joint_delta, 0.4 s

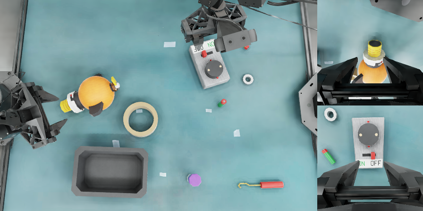R joints -28 18 7 9 70 -140, 159 -112 96, -24 -7 -97, -30 96 0, 50. L joints -35 -30 69 38 49 99, -18 285 73, 29 -36 -89, 92 37 15, 52. Camera -151 35 781, 20 -2 -98, 0 -100 2

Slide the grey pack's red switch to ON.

R506521516506466493476 L500511502499506498499
